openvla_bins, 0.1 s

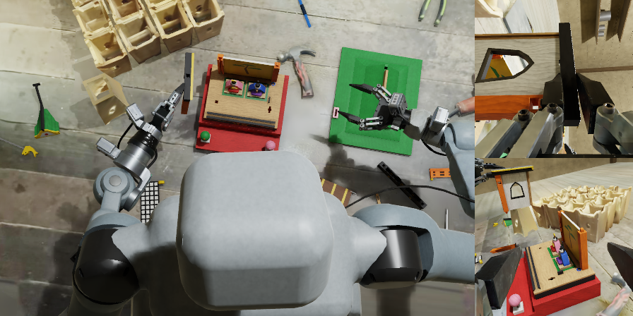R 276 -151 1291, -90 -37 25, 43 -87 24, 80. L -136 -172 1244, 50 -82 28, 16 -23 -96, 14. Camera 1544, 0 -17 -99

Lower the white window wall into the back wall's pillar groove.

128 128 128 128 128 128 202 140 119 129 131 139 134 0
